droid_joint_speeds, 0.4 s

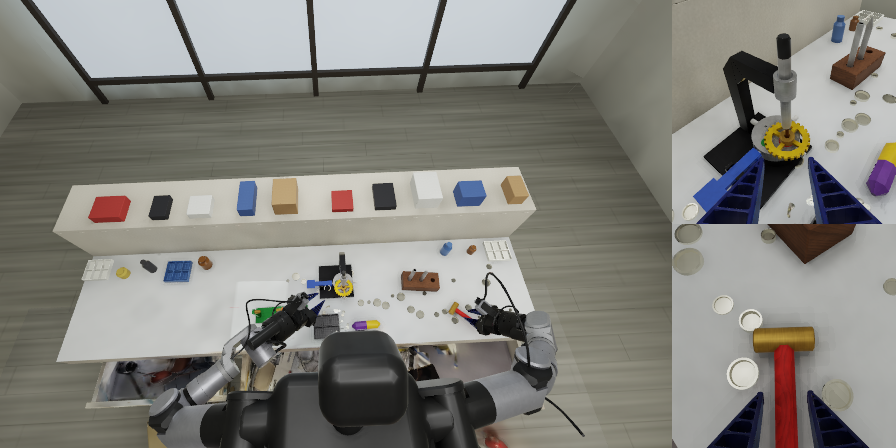R joints -22 -73 52 -38 23 -63 -27, 307 -514 38, 42 49 -76, 76 -65 0, 33. L joints -5 57 -32 -130 34 21 82, 361 65 189, 61 -70 -37, -76 -65 0, 34. Camera 31 19 1317, 49 -2 -87, -5 -100 0

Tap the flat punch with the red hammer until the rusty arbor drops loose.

[-0.06, 0.11, 0.03, 0.06, 0.04, 0.06, 0.01, 0.67, 0.00, 0.00, 0.00, 0.00, 0.00, 0.00, 0.00, 0.67]
